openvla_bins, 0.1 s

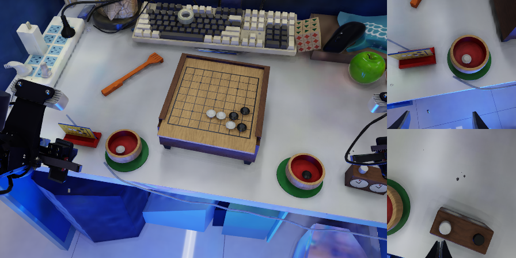R 326 52 574, -4 17 98, 99 -8 6, 0. L -222 30 536, 22 -5 97, 94 27 -20, 49. Camera 605, 0 -58 -82

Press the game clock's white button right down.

128 128 128 128 128 128 0 128 128 128 128 128 128 146
